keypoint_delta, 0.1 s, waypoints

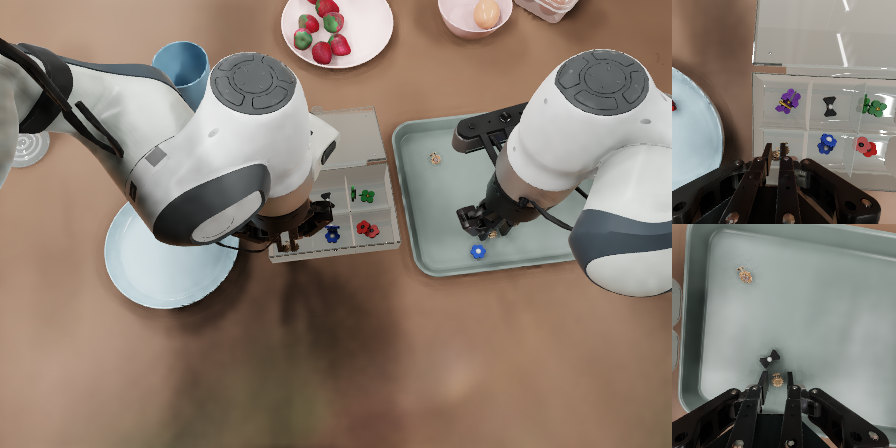R 217 734 278, 0 100 0, 96 0 28, 27. L -76 725 258, -2 100 -4, 99 2 16, 14. Camera 750, -1 93 36, 100 1 0

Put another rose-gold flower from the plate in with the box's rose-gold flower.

R499499500497501499506500501 L510486503491499507518501511
